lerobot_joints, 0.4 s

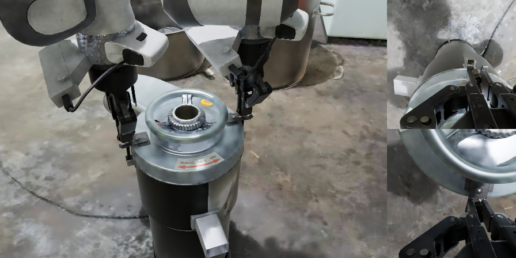R joints 56 32 -29 -137 43 160 59, 450 -144 -27, 2 -1 -100, 95 32 1, 14. L joints 0 28 -22 -142 39 165 13, 393 86 -25, 1 0 -100, 95 32 1, 14. Camera -130 -3 428, 75 -5 -66, -8 -100 -1
{"right_j1.pos": 55.7, "right_j2.pos": 32.1, "right_j3.pos": -28.7, "right_j4.pos": -136.8, "right_j5.pos": 43.2, "right_j6.pos": 160.0, "right_j7.pos": 59.3, "right_grip.pos": 16, "left_j1.pos": 0.0, "left_j2.pos": 27.7, "left_j3.pos": -21.9, "left_j4.pos": -142.4, "left_j5.pos": 38.7, "left_j6.pos": 165.2, "left_j7.pos": 12.6, "left_grip.pos": 15}

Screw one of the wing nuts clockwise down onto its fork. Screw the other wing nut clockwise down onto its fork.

{"right_j1.pos": 58.7, "right_j2.pos": 28.0, "right_j3.pos": -33.0, "right_j4.pos": -138.3, "right_j5.pos": 39.3, "right_j6.pos": 156.6, "right_j7.pos": 53.4, "right_grip.pos": 50, "left_j1.pos": 3.5, "left_j2.pos": 23.9, "left_j3.pos": -26.6, "left_j4.pos": -143.8, "left_j5.pos": 32.6, "left_j6.pos": 162.4, "left_j7.pos": 9.1, "left_grip.pos": 50}
